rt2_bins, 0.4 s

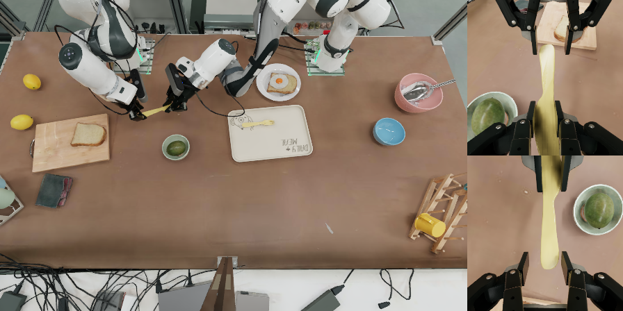R 412 -349 196, -8 16 -98, 93 36 -1, 46. L 383 -251 187, 28 -72 -63, -93 -37 1, 25. Camera 884 8 1035, -33 1 -95, 0 100 1

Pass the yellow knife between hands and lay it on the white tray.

0 130 96 135 129 128 117 6 127 165 123 131 129 123 254
